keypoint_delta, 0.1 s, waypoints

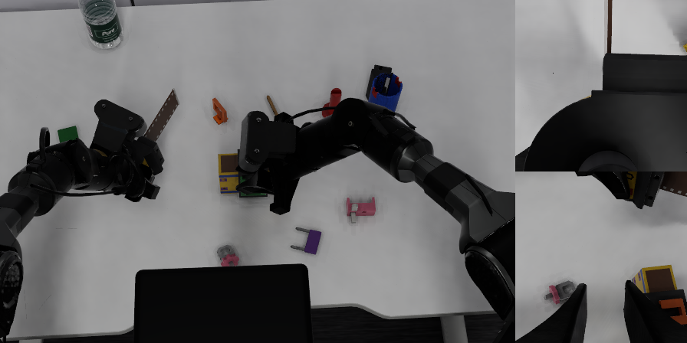R -15 980 479, -67 74 3, 5 1 100, 25. L -191 1064 527, 25 89 39, 88 -3 -48, 49. Camera 1144, 0 89 45, 100 0 0

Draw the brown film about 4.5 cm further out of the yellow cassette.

R472502499501496487491496477 L490502489498501494526499494
